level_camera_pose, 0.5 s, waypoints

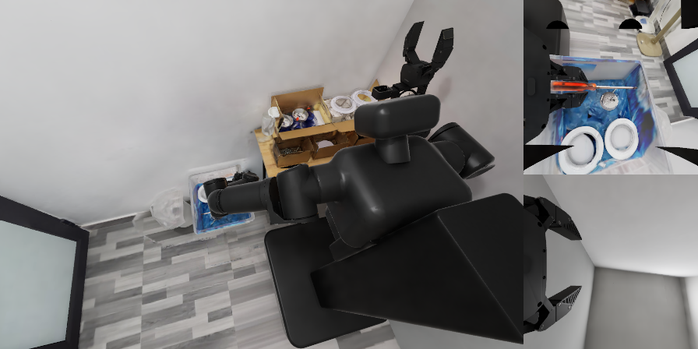R 473 277 657, -17 -95 25, 11 -27 -96, 108. L -174 1118 442, -27 91 -30, -18 26 95, 23. Camera 885, 0 86 51, 100 0 0
R618569414483405525511473404108 L457779361473591470482526595023

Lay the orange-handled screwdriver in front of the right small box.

R618569414483405525511473404107 L460755366463593498539518590002
